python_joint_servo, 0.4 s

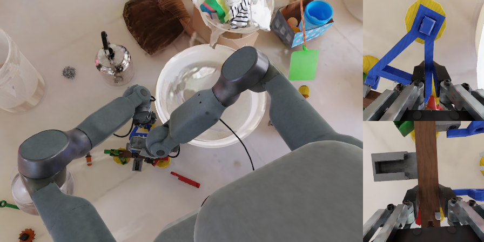R joints 7 85 -96 83 105 -29 29, 356 111 107, 13 23 -96, 86 -51 0, 28. L joints -8 -73 86 -68 -148 31 -48, 465 57 120, -2 0 -100, -11 -99 0, 11. Camera 110 68 1198, 28 -14 -95, -44 -90 0
right.servo_j([0.126, 1.484, -1.667, 1.443, 1.824, -0.506, 0.500])
right.gripper.move(0.028)
left.servo_j([-0.146, -1.271, 1.492, -1.179, -2.590, 0.544, -0.833])
left.gripper.move(0.011)

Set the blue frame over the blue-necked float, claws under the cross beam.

right.gripper.move(0.000)
left.servo_j([-0.130, -1.270, 1.496, -1.168, -2.563, 0.536, -0.803])
left.gripper.move(0.000)
